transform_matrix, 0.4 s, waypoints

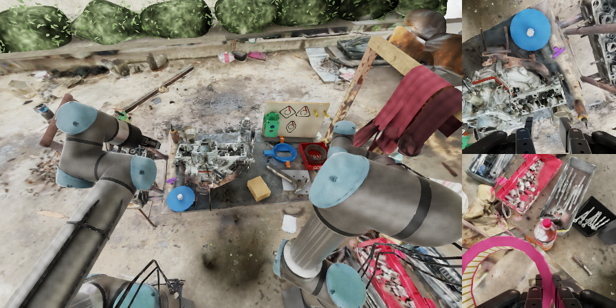R 414 -494 97, -20 -16 -97, -64 77 0, 14. L 479 285 377, 48 -23 -85, 42 91 0, 35. Camera -43 26 924, 63 -4 -77, -8 -100 -2
right matrix: -0.741 -0.641 -0.201 0.414 -0.620 0.767 -0.162 -0.494 0.258 0.005 -0.966 0.097; gripper: 0.014
left matrix: -0.767 0.424 0.481 0.479 0.358 0.905 -0.228 0.285 -0.532 -0.002 -0.847 0.377; gripper: 0.035

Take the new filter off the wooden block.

right matrix: -0.742 -0.640 -0.199 0.414 -0.619 0.769 -0.164 -0.494 0.257 0.002 -0.966 0.072; gripper: 0.000
left matrix: -0.767 0.422 0.483 0.479 0.358 0.906 -0.225 0.285 -0.532 0.000 -0.847 0.378; gripper: 0.034
